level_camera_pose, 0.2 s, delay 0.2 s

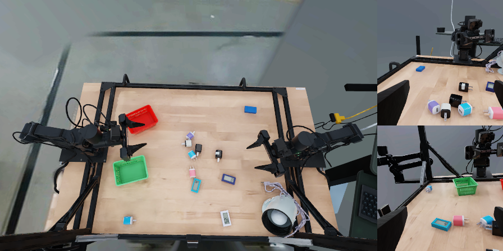R 281 850 227, -97 4 -24, -23 11 97, 80. L -158 847 318, 99 -2 16, 16 -2 -99, 80. Camera 1046, 3 92 39, 100 -3 0
R570713307403504476477511597080 L460712329599498516516498401080

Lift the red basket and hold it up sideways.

L461714332598504519519504402080
